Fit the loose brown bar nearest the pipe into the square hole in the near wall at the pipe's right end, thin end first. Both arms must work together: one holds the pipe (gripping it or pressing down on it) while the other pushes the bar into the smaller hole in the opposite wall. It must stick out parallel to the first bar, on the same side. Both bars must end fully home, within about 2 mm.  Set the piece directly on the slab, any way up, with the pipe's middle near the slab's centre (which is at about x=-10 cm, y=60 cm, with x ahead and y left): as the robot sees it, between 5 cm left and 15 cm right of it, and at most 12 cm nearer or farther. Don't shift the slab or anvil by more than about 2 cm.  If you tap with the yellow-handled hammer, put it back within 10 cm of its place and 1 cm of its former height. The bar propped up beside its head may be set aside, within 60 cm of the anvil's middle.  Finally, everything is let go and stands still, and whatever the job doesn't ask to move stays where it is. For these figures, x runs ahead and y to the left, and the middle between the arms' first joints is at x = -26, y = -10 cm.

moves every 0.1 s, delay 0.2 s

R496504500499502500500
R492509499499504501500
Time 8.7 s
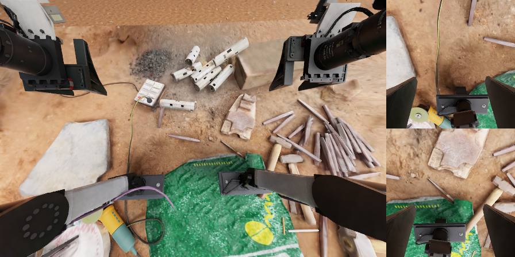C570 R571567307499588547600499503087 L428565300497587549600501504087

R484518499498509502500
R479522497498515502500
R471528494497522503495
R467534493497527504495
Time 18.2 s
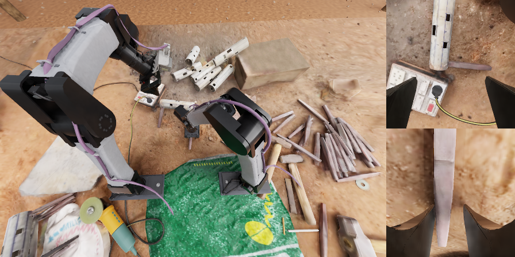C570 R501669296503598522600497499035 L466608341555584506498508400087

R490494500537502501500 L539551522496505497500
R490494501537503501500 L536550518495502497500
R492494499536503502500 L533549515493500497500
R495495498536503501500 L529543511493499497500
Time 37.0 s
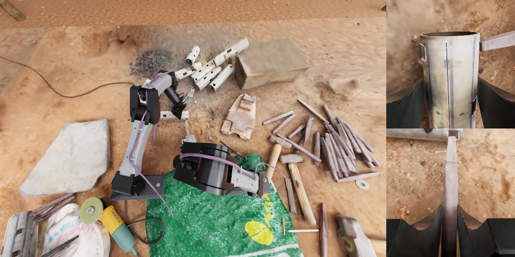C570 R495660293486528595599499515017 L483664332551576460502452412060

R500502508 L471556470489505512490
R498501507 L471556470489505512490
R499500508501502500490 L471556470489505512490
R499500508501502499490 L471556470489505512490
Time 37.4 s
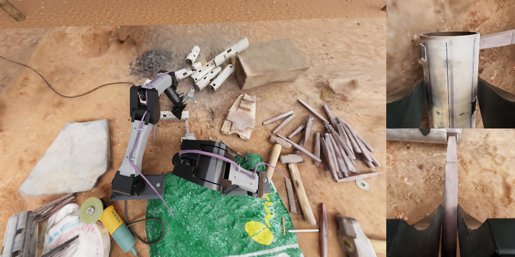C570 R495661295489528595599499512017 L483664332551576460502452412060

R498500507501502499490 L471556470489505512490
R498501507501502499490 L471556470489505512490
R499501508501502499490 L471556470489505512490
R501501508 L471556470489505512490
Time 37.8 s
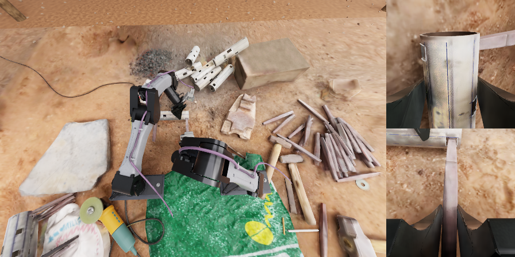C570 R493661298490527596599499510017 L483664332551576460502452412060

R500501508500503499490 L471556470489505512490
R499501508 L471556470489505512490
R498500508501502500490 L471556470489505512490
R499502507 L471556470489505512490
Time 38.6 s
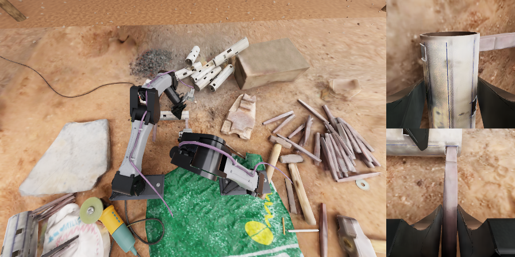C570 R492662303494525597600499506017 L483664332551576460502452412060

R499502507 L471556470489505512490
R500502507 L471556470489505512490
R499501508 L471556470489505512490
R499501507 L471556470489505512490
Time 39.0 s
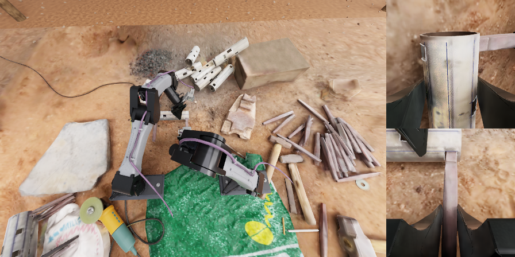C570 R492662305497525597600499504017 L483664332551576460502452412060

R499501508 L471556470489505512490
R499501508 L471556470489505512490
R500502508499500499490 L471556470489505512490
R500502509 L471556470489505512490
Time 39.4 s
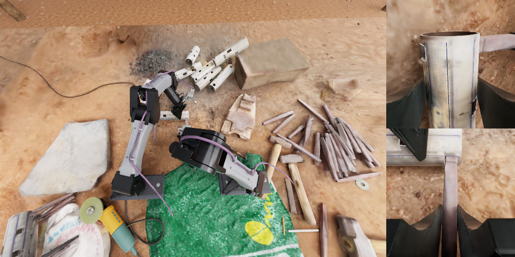C570 R492662308497525597600499504017 L483664332551576460502452412060

R499501511 L471556470489505512490
R500500500500500500490 L471556470489505512490
L471556470489505512490
L471556470489505512490
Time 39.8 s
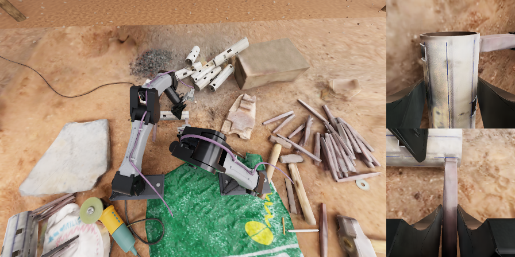C570 R492662308497525597600497504017 L483664332551576460502452412060

L471556470489505512490
R502498504501502501490 L471557465487506513490
R503497508501503501490 L472559460485506513490
R505494513502505502490 L473561455483507513490
R507490518503507503490 L474563451481508514490
R509487523504509504490 L475565447480509514490
R510485528505511505490 L474567443478509515490
R512482531506513506490 L474568440477509515490
R513480531507514506490 L475569437476510515490
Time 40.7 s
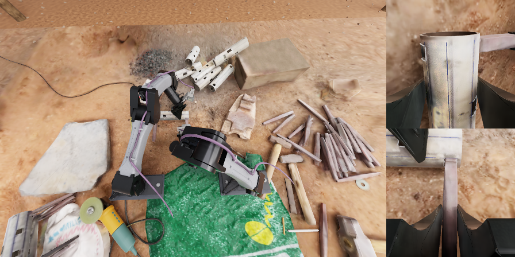C570 R492662310497525597600497504017 L483664332551576460502452412060

R500500500500500500490 L500500500500500500490
R500500500500500500490 L500500500
R502499501 L499503497
L498504497
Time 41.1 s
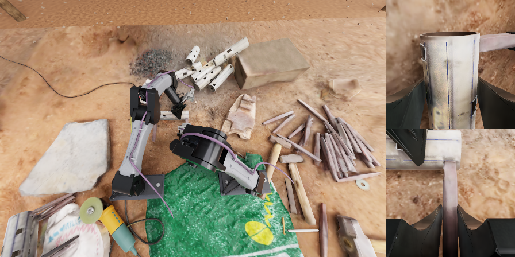C570 R492662310497525597600497504017 L483664332551576460502452412060

R501500499 L498504496500501501490
R501501496501500499490 L499504496502501501490
R501504496 L498503495505501501490
R501506495 L498503494507501502490
R501507495 L498503493506501502490
R501506496 L498503493505501502490
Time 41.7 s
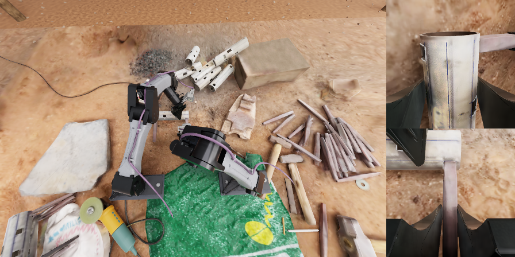C570 R492662310497524597600497504017 L483665332552577463502456410060

R501504497500501500528 L498501494506501502524
R501502497500501500528 L498500495507501502524
R500501497500500500523 L498500495504501502521
R499503496 L499498496
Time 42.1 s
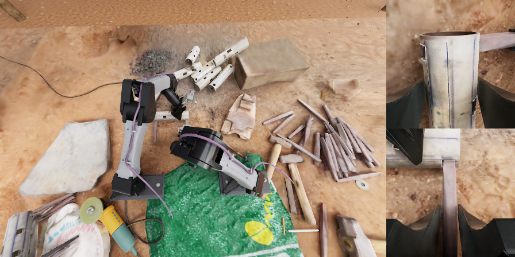C570 R493663309498524597600497503032 L483665331551580470502463407072

R498500496497498499500 L497499498
R499496496496498499500 L495499498
R503484497495499501500 L487499498502501501500
R504470498494499504500 L480498500503501501500
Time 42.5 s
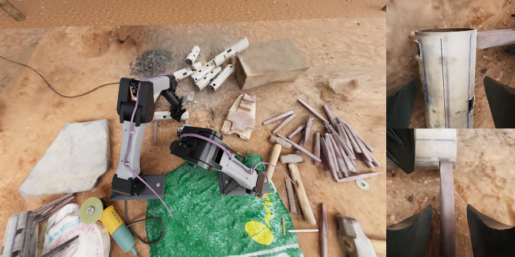C570 R494664309501525597600493501044 L482665330550581471502465406083

R518466498491500506500 L474499501507501503500
R532469500488501507500 L468502503511500506500
R549476500486503507500 L467504502514501509500
R556481498484503508500 L469506500516502512500
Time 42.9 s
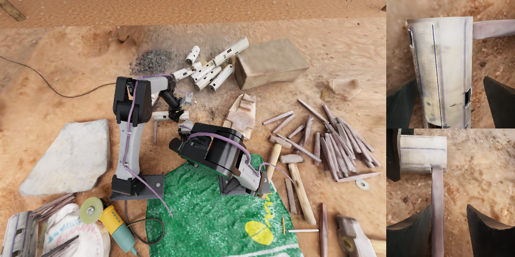C570 R499656309503531595600492500044 L478665330549583473501469405083

R555485496484502508500 L474506498513501511500
R550487495485501508500 L478506496509501510500
R533493494487499507500 L484504497504500507500
R522498493489497505500 L488503498502500505500
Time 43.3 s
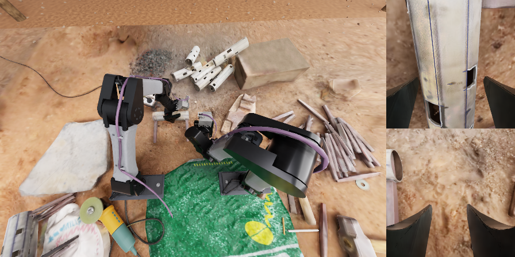C570 R522646310511545589599496490044 L471667330540591488502487401083

R509503492492495503500 L492501499
R503506491494495501500 L494501499
R500507491495495500500 L495500500
R502507491495496499500 L496500500
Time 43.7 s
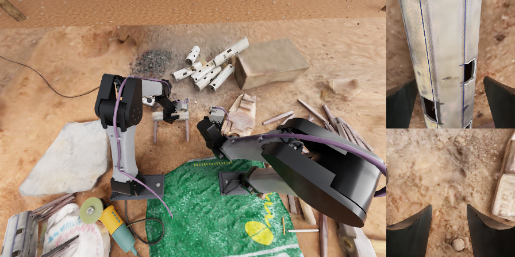C570 R527644311510550586599500489044 L469668330536592489502487401083

R502506492496497499500 L496499500
R502505492496497499500 L497500500
R502503495498498500500 L497500500
R501502497 L498501500
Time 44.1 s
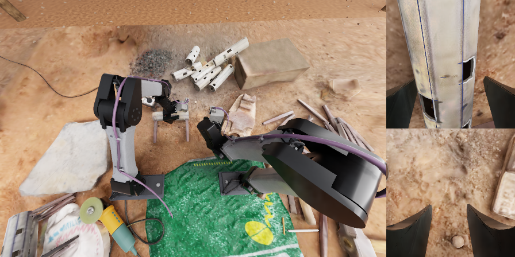C570 R527645309508553585600499491044 L468667330536593490502488401083

R501501499
hold
hold
hold
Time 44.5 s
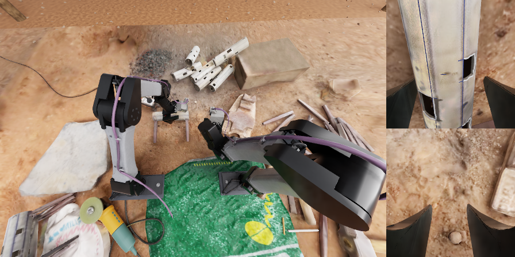C570 R527646308507554584600499493044 L468667330536593490502488401083

L500500500500500499460
L500500500500500499460
L500500500499500500460
L501499497498500499460
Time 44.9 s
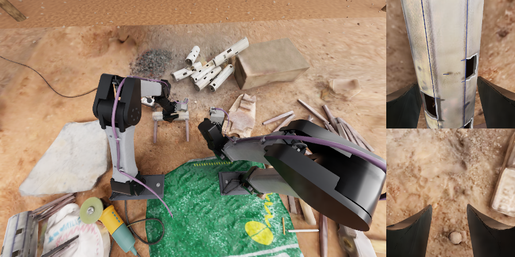C570 R527646309507554584600499493044 L468668331536593491502490401063

L501499497498500499460
L501499498498500499460
L501499498
hold
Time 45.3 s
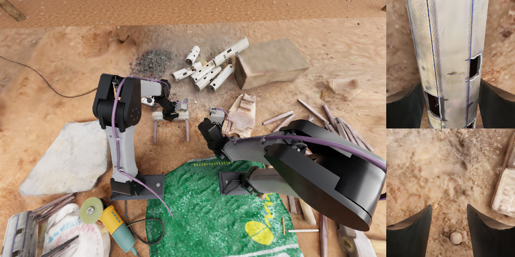C570 R527646309507554584600499493044 L468668331536593491502490401060

L503499502
L503499502
L503499502
L503499502
L505489508504499498490
L508479513508499497490
L510462519517500496490
L512445524525500494490
L511431523533500496490
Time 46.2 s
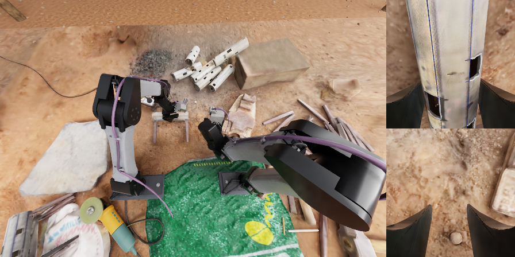C570 R527646309507554584600499493044 L467668330536593491502489401060

L509421524539500497490
L509414523544500498490
L509411521546500499490
L509409516546499499490
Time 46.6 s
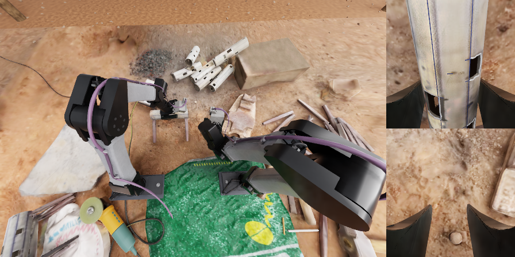C570 R527646309507554584600499493044 L467655331537591518503519402060

L508408514546499499490
L502402513543497499490
L498395514540495499490
L490382518535494499490
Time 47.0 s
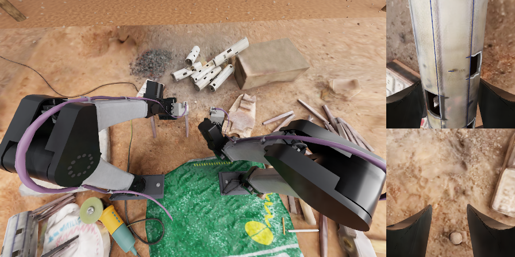C570 R527646309507554584600499493044 L468639330537579548501552414059

L486370522532492499490
L477361525529490498490
L471351533529489498490
L458344541532485498490
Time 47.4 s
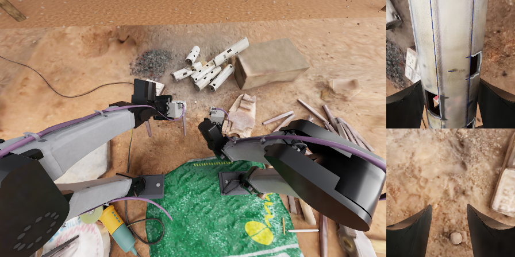C570 R527646309507554584600499493044 L465624325533577554502557418059

L449342541534483498490
L438354534533480500490
L430368525531478501490
L422387517528476503490
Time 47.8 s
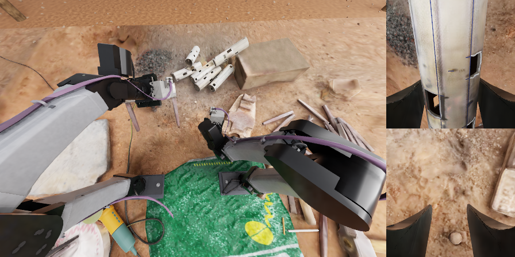C570 R527646309507554584600499493044 L452599329526575561514559421059

L416399511526475504490
L412410506526473505490
L409419503525473507490
L409430498523473508490
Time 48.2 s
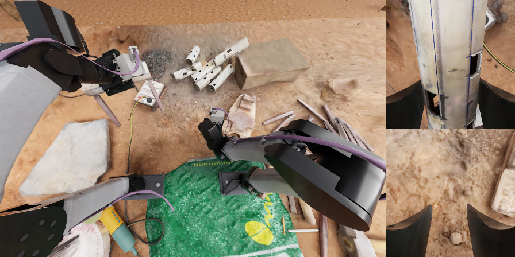C570 R527646309507554584600499493044 L424583330507571570536563432060

L409436494522473509490
L410443489521473510490
L411446485521473512490
L413453479519474513490
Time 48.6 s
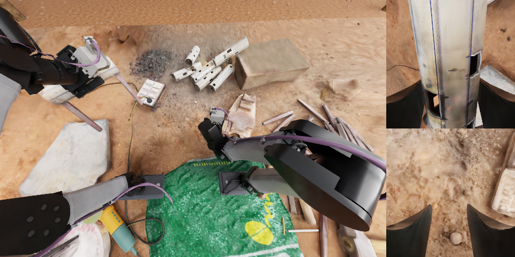C570 R527646309507554584600499493044 L400582324489570570553564444060

L416463472517474513490
L420478465514475513490
L423489461511475512490
L428497457510475511490
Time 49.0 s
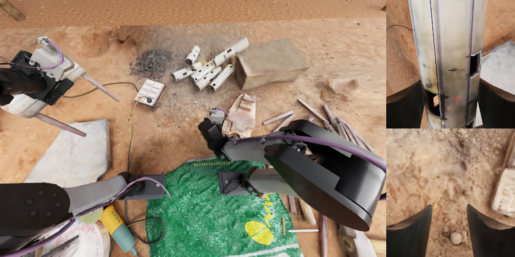C570 R527646309507554584600499493044 L371583313465564568565569468060

L430497455510476512490
L433496453510476514490
L435496452509477515490
L439498453508479514490
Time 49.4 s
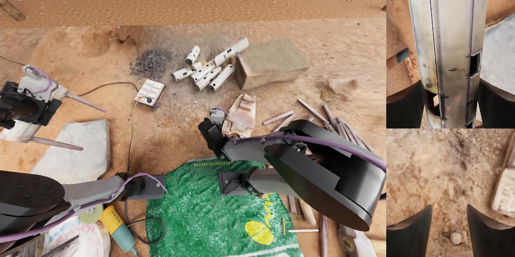C570 R527646309507554584600499493044 L354597298453566558573567483060

L442500455507480512490
L447501464506485506490
L449501473506489502490
L453501488506495495490
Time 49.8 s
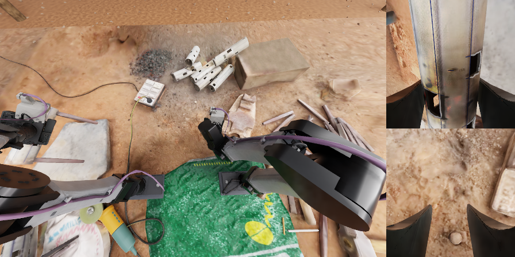C570 R527646309507554584600499493044 L339614281443568546577564499060

L450495503507500491490
L450488514508505491490
L452493518508507490490
L459496519509507490490
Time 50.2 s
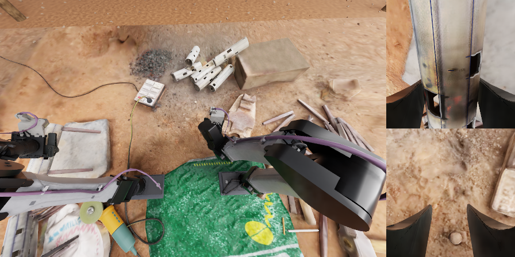C570 R527646309507554584600499493044 L332634270465585539594535507060

L464499517510506490490
L471500516509505491490
L476502515509505491490
L479502514508504494490
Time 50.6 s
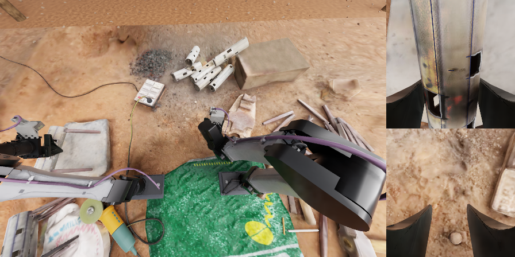C570 R527646309507554584600499493044 L327645271492591542600507505060

L484503513507503495490
L488500511505502498490
L490499509504502500490
L492500505502502501490
